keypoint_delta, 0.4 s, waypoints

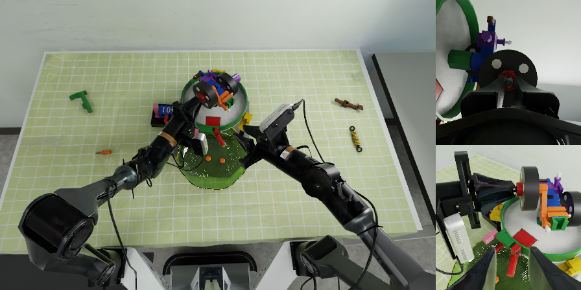R 79 576 291, -61 45 65, 72 -1 69, 26. L -41 631 413, 51 4 86, -8 -99 9, 12. Camera 868, 3 91 41, 100 -3 0

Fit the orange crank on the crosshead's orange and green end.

R500501500497498499504498505 L490502510501533499507507493
